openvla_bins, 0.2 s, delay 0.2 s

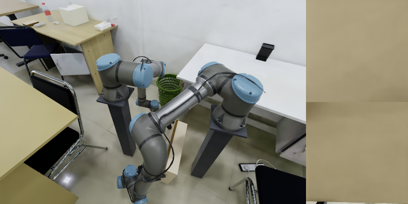R 72 541 1054, 93 6 37, 33 -60 -73, 88. L 208 246 1346, 67 62 -41, -16 65 74, 88. Camera 1314, 0 -70 -72

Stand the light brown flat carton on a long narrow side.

132 134 126 128 131 128 255 134 134 124 129 131 127 255
